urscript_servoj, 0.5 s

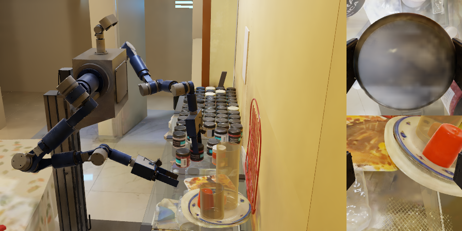R joints -138 70 120 -145 33 34 -14, 386 -396 81, 93 0 -38, 11 -96 27, 86. L joints -135 -133 133 -43 -2 96 -48, 461 -45 64, 13 -2 -99, -17 -99 0, 68. Camera 520 -1712 836, -10 93 -34, 99 11 0
servoj([-2.4123, 1.2130, 2.0857, -2.5348, 0.5776, 0.5979, -0.2429]) # right
rq_move(0) # right
servoj([-2.3576, -2.3237, 2.3266, -0.7494, -0.0357, 1.6799, -0.8424]) # left
rq_move(53) # left

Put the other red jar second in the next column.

servoj([-2.3436, -2.3001, 2.3313, -0.8292, -0.0457, 1.7377, -0.8068]) # left
rq_move(110) # left
